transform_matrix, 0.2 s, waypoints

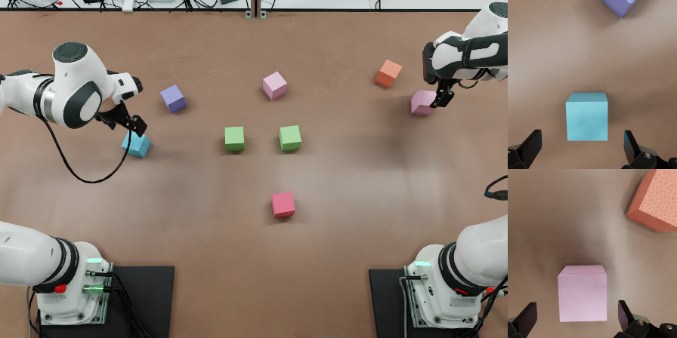R 548 -576 81, 0 0 -100, 99 -14 0, 89. L 392 403 112, -1 0 -100, -29 -96 0, 89. Camera -86 7 1022, 36 1 -93, 1 -100 0
right matrix: 0.139 0.990 -0.002 0.548 0.990 -0.139 -0.001 -0.576 -0.001 -0.002 -1.000 0.081; gripper: 0.089
left matrix: 0.958 -0.288 -0.010 0.392 -0.288 -0.958 0.001 0.403 -0.010 0.002 -1.000 0.112; gripper: 0.089

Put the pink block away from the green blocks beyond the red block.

right matrix: 0.134 0.991 -0.005 0.551 0.991 -0.134 0.001 -0.577 0.001 -0.005 -1.000 0.058
